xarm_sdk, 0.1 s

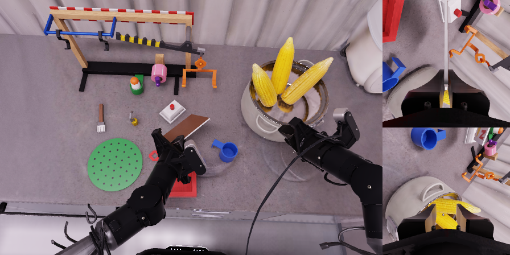R 371 -240 225, 65 33 -68, 39 62 68, 31. L 372 22 156, 83 -23 -51, 55 47 69, 4. Camera 139 0 772, 40 -1 -91, 3 -100 2
right.set_servo_cartesian([370.8, -240.0, 225.3, 135.0, 16.0, 132.3])
right.set_gripper_position(306)
left.set_servo_cartesian([372.0, 22.4, 156.0, 126.8, 31.2, 95.8])
left.set_gripper_position(39)

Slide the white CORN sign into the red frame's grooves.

right.set_servo_cartesian([377.5, -165.9, 232.1, 132.7, 6.1, 137.0])
right.set_gripper_position(298)
left.set_servo_cartesian([372.1, 28.2, 159.8, 126.1, 30.8, 96.9])
left.set_gripper_position(0)
